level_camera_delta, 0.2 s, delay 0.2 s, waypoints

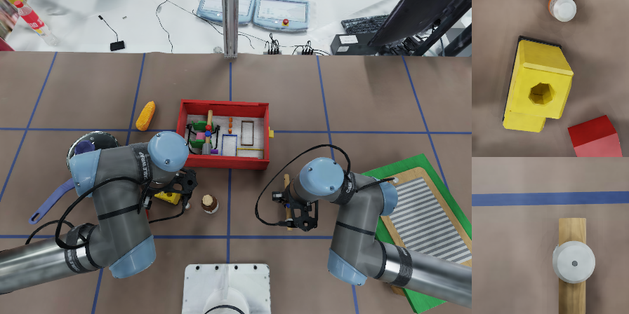R 184 741 127, 0 100 0, -100 0 2, 23. L -260 668 141, -45 89 -8, -10 -13 -99, 32. Camera 788, 1 93 36, 100 -1 0

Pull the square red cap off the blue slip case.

R500501500500499500477 L458510456511471515501
